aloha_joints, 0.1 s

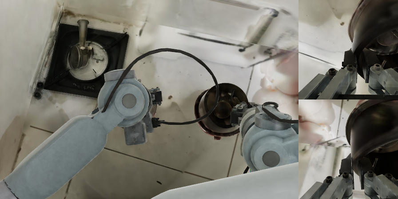R joints -2 36 -89 130 -74 -22 -79, 292 -212 237, 46 -16 -88, 21 97 -7, 8. L joints 40 -63 32 -99 79 -33 64, 376 -3 146, 24 -22 -95, 11 97 -20, 8. Camera 105 53 1209, 24 -5 -97, -20 -98 0
[0.697, -1.099, 0.563, -1.720, 1.384, -0.571, 1.110, 0.08, -0.040, 0.630, -1.546, 2.277, -1.299, -0.391, -1.375, 0.08]

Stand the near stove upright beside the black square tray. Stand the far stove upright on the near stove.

[0.643, -1.143, 0.575, -1.644, 1.392, -0.623, 1.080, 0.00, -0.040, 0.630, -1.546, 2.277, -1.299, -0.391, -1.375, 0.00]
